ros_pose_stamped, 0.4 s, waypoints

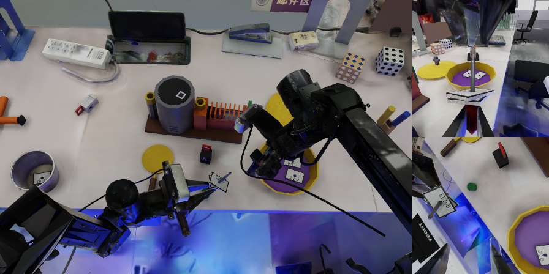R 280 -110 174, -5 45 -89, 73 -59 -34, 42. L 252 -13 120, 30 -95 -5, -95 -30 -1, 14. Camera -11 8 840, 47 -2 -88, -2 -100 1
right_pose: {position: {x: 0.2796, y: -0.1103, z: 0.1741}, orientation: {x: -0.890, y: -0.391, z: -0.070, w: 0.224}}
right_gripper: {position: 0.0418}
left_pose: {position: {x: 0.2521, y: -0.0126, z: 0.1200}, orientation: {x: 0.582, y: -0.432, z: 0.557, w: 0.405}}
left_gripper: {position: 0.0143}

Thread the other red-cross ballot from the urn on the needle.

right_pose: {position: {x: 0.3010, y: -0.1450, z: 0.1499}, orientation: {x: -0.952, y: -0.253, z: -0.057, w: 0.162}}
right_gripper: {position: 0.0429}
left_pose: {position: {x: 0.2519, y: -0.0126, z: 0.1200}, orientation: {x: 0.583, y: -0.432, z: 0.557, w: 0.404}}
left_gripper: {position: 0.0000}
